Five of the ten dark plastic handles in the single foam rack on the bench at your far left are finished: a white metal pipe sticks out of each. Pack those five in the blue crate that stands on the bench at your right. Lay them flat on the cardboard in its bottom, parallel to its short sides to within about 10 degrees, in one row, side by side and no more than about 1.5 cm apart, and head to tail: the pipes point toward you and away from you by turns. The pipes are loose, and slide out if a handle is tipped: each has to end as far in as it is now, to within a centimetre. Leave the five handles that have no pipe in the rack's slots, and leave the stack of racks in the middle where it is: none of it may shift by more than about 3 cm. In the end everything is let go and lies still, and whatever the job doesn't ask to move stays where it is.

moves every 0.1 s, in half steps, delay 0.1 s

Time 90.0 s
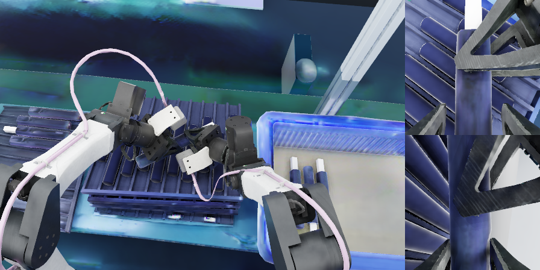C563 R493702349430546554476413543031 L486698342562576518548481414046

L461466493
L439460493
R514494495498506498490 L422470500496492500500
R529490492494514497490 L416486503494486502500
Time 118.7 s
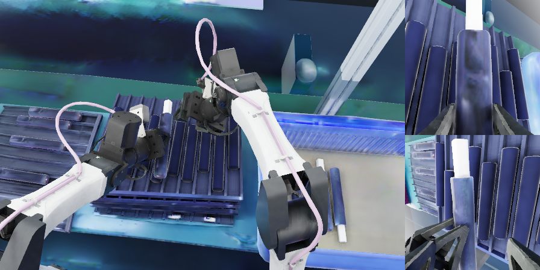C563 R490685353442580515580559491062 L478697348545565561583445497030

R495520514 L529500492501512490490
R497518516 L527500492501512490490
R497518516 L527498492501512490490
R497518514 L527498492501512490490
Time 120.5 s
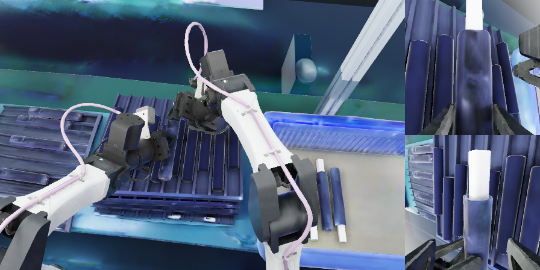C563 R485692356443581516581558492062 L482697346552562559580441492030

R490536501
R492532501
R492532499
R490534495
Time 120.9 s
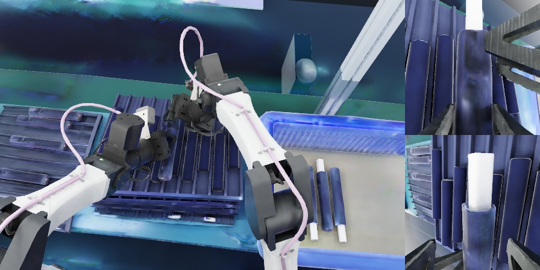C563 R483694358443580517580559492062 L482697346552562559580441492030

R493534493
R496532494
R496530494
R498528494
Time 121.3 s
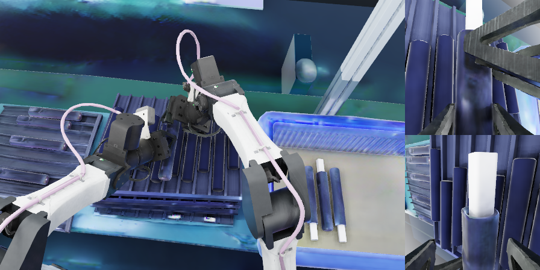C563 R482696358443580517580559492062 L482697346552562559580441492030

R499524492
R501520492496502498494
R503520492496502496494
R503520492496500496490
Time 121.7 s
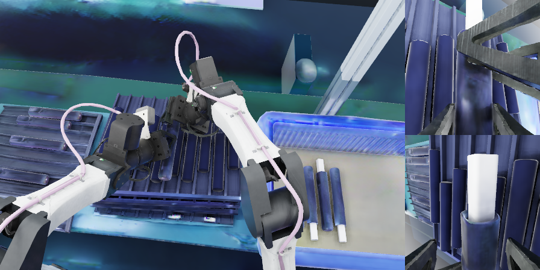C563 R481697358443581517581559491057 L482697347552562559580441492030

R501518490496500498493
R501516492496500498490
R501512494496500498494
R500502498498500500460
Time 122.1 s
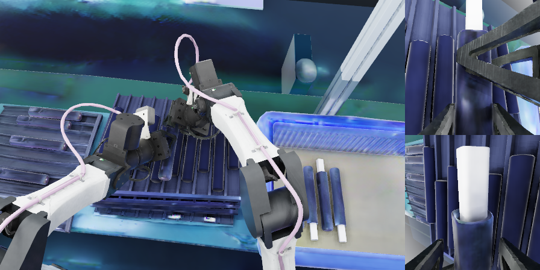C563 R481699357444581516581558490045 L482697347552562559580441492030

R500500500500500500460
R500498500500500500470
R502498500500500500470
R500498500500500500470
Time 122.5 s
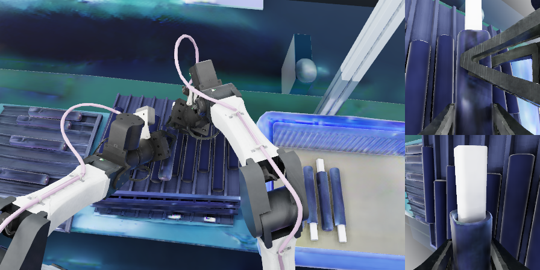C563 R481700357444581516581558490031 L482697346552562559580441492031

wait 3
L500500500500500500516
L498500498500500500516
L498498498500500500515
hold
L495494492
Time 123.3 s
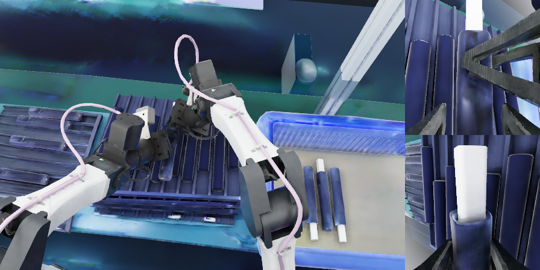C563 R482700357444582516581557490031 L482697346551562559580441493046

L493490489
L484478479
L478466472
R522494496 L467458469
R544490492 L459460469
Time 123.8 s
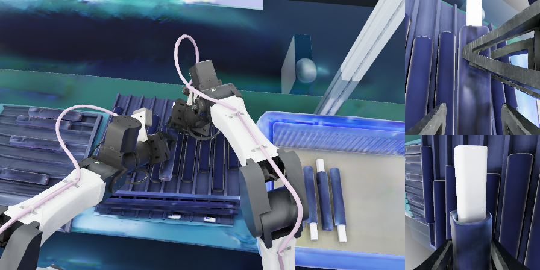C563 R482700357444582516581557490031 L480694343551562560580441493046

R571490486500500498490 L459470469
R591482482 L463480469496504502500
R599466484506496498490 L465484469496506502500
R567454486508494499490 L478492476496506500500
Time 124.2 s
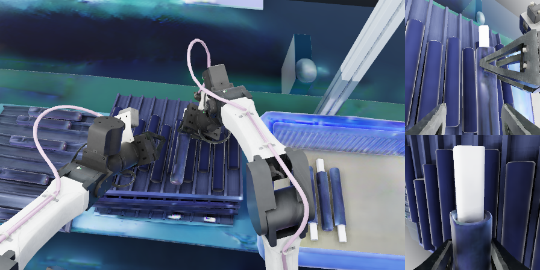C563 R494704355447584513583554485031 L473689340550562561580441494046

R561456483510492497490 L472490476498506500500
R566466478507492493490 L468488477498508500500
R582474473505492490490 L458480473498506500500
R566474478505494492490 L470482478500508500500
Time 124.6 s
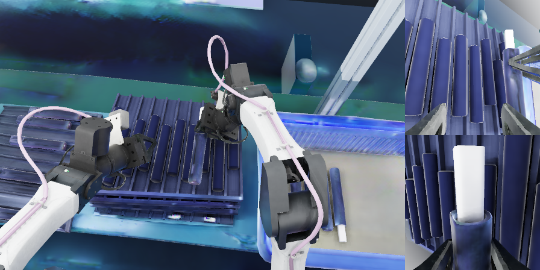C563 R503702354449585513584552487031 L467687338549562561581441495046

R577478480505494488490 L468482477500508500500
R578482477505492486490 L460482477500510500500
R590484473505492484490 L444478477500508500500
R568482476505494488490 L462478479500508498500
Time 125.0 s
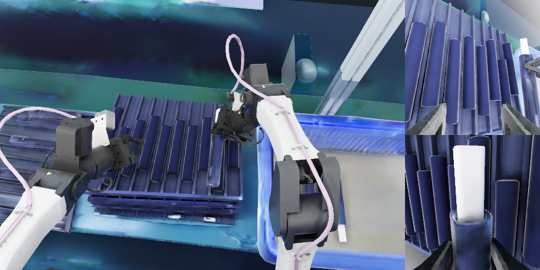C563 R513702353453588512587548487031 L461685336549563560581441496046

R576484476505494488490 L474478480502510498500
R578486475505494486490 L481478486502512498500
R590490473503494484490 L471472488504510498500
R570488476503494488490 L479470494506508498500
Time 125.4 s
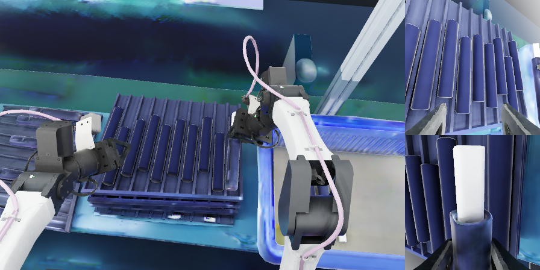C563 R526704351459590512590542487031 L453685334549565559581441498046

R574488476503494486490 L496470496508510497500
R576492474503492486490 L508472497508510497500
R588496471503492484490 L508472501508508497500
R568494474503494488490 L506472501508506497500
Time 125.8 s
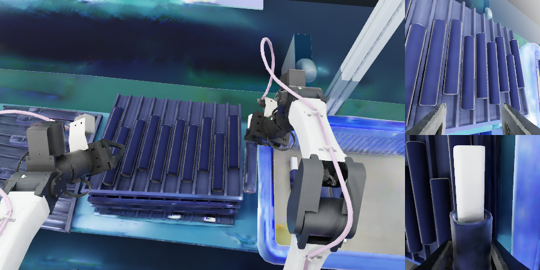C563 R536705350464592512592538488031 L452685333550564558581441497046

R572496474503494486490 L504472504508506497500
R574498474503494486490 L504476504508504499500
R584502473503492484490 L502484504
R566498476501494486490 L500496500
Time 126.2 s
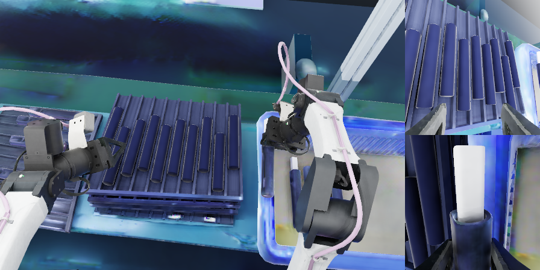C563 R549708348470594512594532489031 L452682333551562559580441493046

R572502476501494486490
R572508474499494484490
R584516473499494484490
R566514474497494486490
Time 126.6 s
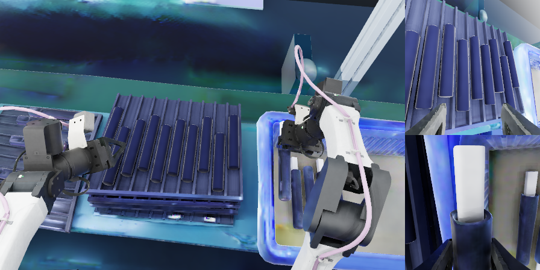C563 R560708346476596513596525490031 L453681333552562559580441492046

R570522474497494486490
R572530474495492486490
R584538473495494484490
R564532475495494488490
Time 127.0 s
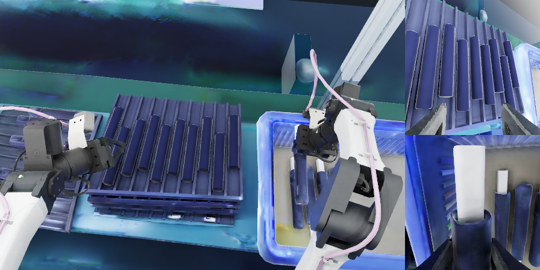C563 R571711344482598513598519490031 L453681333552562559580441492046

R570530476495494486490
R570532478495494486490
R582538477495494484490
R567530480497494486490
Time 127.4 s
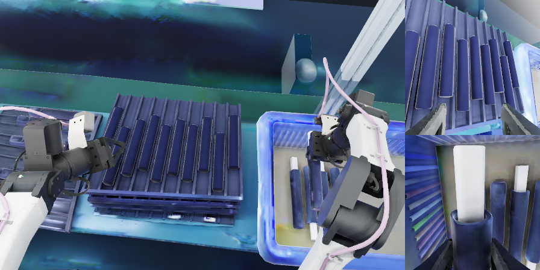C563 R581716342487599511599514490031 L453681333552562559580441492046

R573526484499494486490
R575526486499494484490
R585536483499494484490
R569528486499496486490
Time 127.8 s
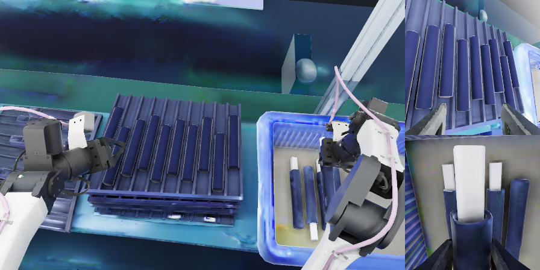C563 R591721339493599510599508491031 L453681333552562559580441492046

R571528488499496486490
R573530490499494488490
R585538489499494488490
R565532489499494492490
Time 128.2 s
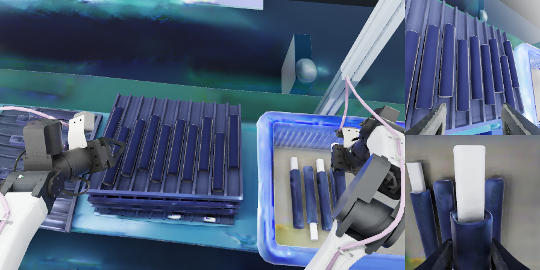C563 R601727339497599510600504491031 L453681333552562559580441492046

R563534485499496492490
R555534489500494494490
R555536491500494496490
R548536492
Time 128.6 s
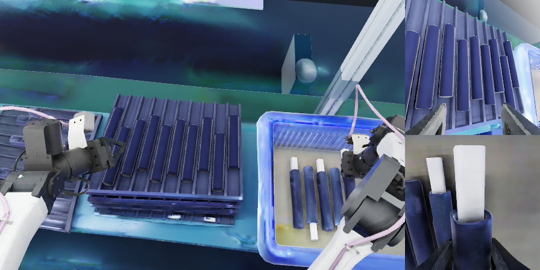C563 R609732337499600510600502491031 L453681333552562559580441492046

R543530488
R531524491
R522520496
R514520497
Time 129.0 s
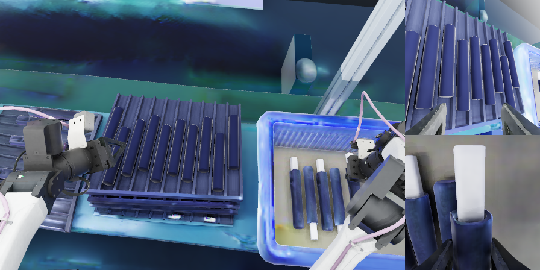C563 R614738336499600509600502492031 L452681333552562559580441492046

R512518495
R512518495
R513518493
R513520491
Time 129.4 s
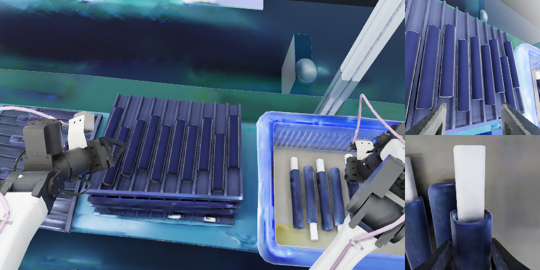C563 R615740336499600510600501493031 L452681333552562559580441492046

R511514491
R509508491
R507504491
R507502491
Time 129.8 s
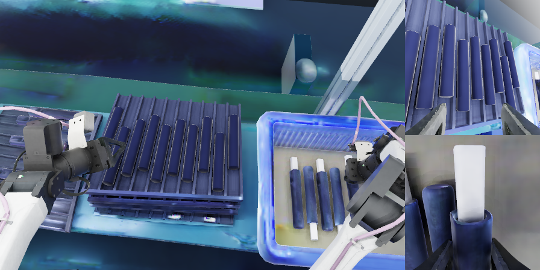C563 R615742336500599510600501493031 L452681333552562559580441492046

R507502491
R505504492
R503502494
R502502496
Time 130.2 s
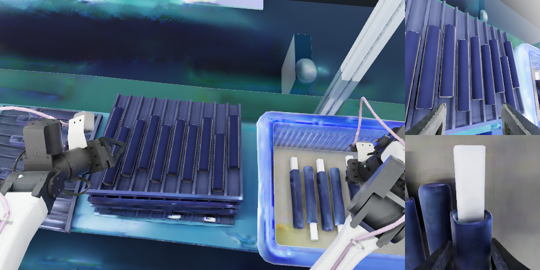C563 R616742336500600510600501493031 L452681333552562559580441492046

hold
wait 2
R502506502
R502512502
R502520500
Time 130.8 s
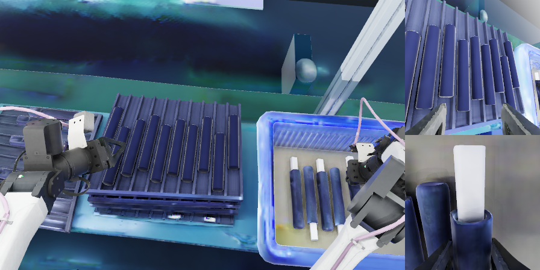C563 R616743335500600509600501493031 L452681333552562559580441492046

R500526500
R502526500
R500528500
R500526500
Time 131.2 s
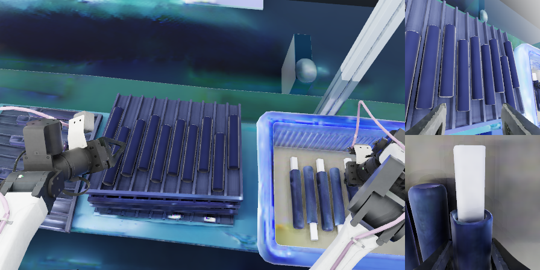C563 R616747336500600509600501493031 L452681333552562559580441492046

R500524498
R498522496
R498518496
R498516496
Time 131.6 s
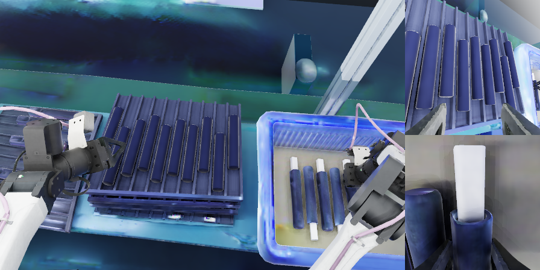C563 R617749336500600510600501493031 L452681333552562559580441492046

R496516494
R496516494
R496516494
R495516492
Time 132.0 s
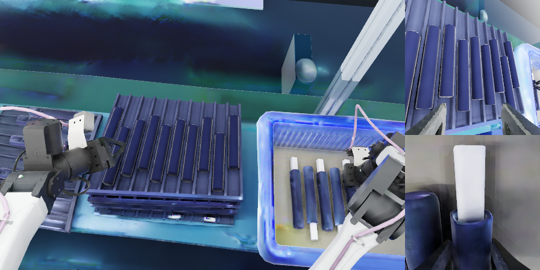C563 R617751336500600510600500493031 L452681333552562559580441492046

R493514493
R495512492
R496512494
R496512494500502500514
R495512492500502500506
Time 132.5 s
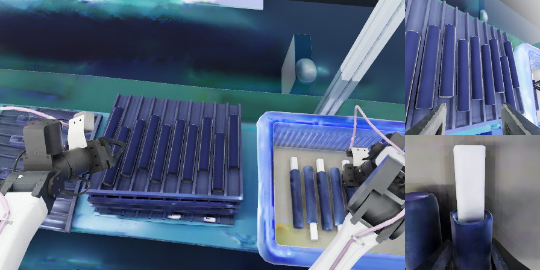C563 R617751336500600510600500494031 L452681333552562559580441492046

R495512492500502500505
R495506492
R500498496
R502492498
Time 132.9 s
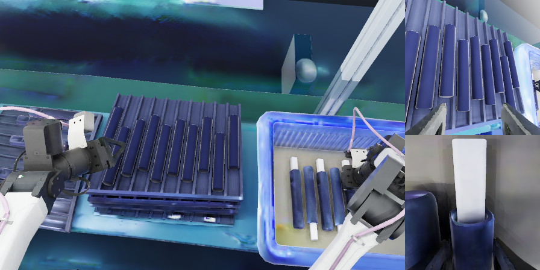C563 R617752335501600510600500493037 L452682333552562559580441492046

R502484498
R504476498
R506460500
R510442503
R512414505
R517386511
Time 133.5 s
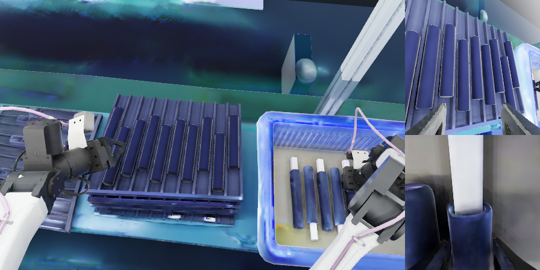C563 R617751334499600508600502492037 L452682333552562559580441492046

R515368511
R513358513506498496500
R507390507
R500426502
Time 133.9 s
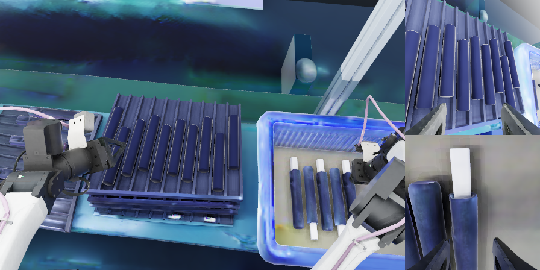C563 R620737336501600510600500492037 L452682333552562559580441492046

R496454498
R498462498
R500462502
R504464506
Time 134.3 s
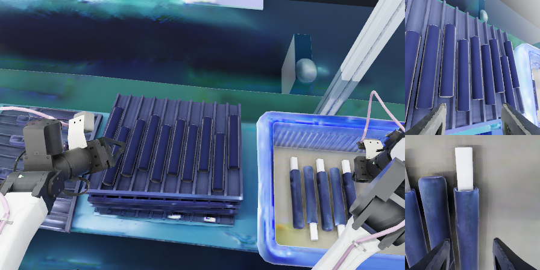C563 R618735334499600508600502493037 L452682333552562559580441492046

R507468509506500496500
R507480507
R502494504
hold
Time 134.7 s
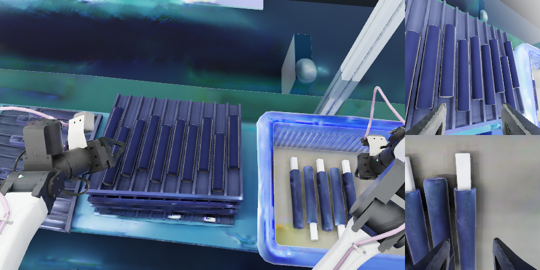C563 R619731336501599510600500493037 L452682333552562559580441492046

R498504500
R500504500
R498504500
R498504500
R500504500
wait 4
R498486500
R498468498504500502500
R494434495508500501500
R489402491514500499500
R478384482518500499500
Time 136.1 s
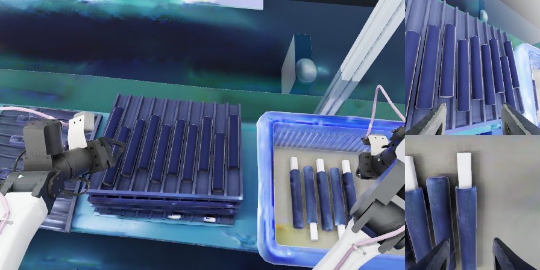C563 R619725335501599513600500492037 L452682333552562559580441492046

R468386473516498501500
R453398460514498503500
R442408451512498505500
R431416437512498505500
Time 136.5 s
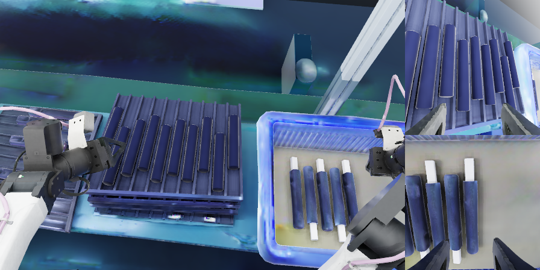C563 R615708331503598521600498492037 L452682333552562559580441492046

R428416436514498503500
R422420430516498503500
R418426427516496503500
R433450443510496503500
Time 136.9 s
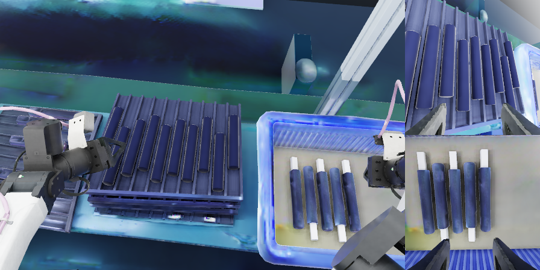C563 R603691318504596529600499491037 L452682333552562559580441492046

R455474464506496505500
R472496482502496506500
R479508486500498506500
R479504486
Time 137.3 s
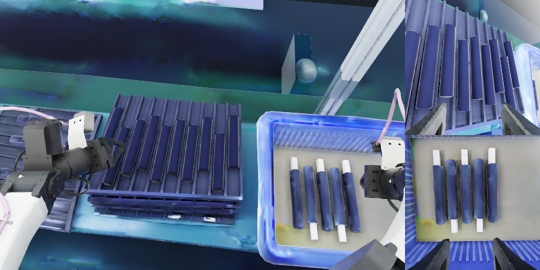C563 R598687313503595532600499492037 L452682333552562559580441492046

R481494488
R481492488
R483498489
R485504491
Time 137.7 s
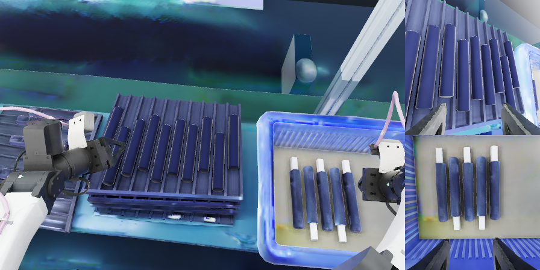C563 R596685312504594533600499492037 L452682333552562559580441492046

R490506495
R492506497
R492506497
R492506499
R494504499
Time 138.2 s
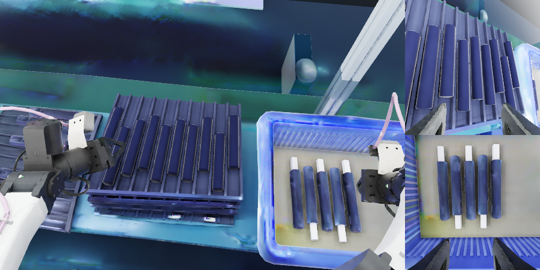C563 R595685311503594533600499492037 L452682333552562559580441492046

hold
hold
hold
hold
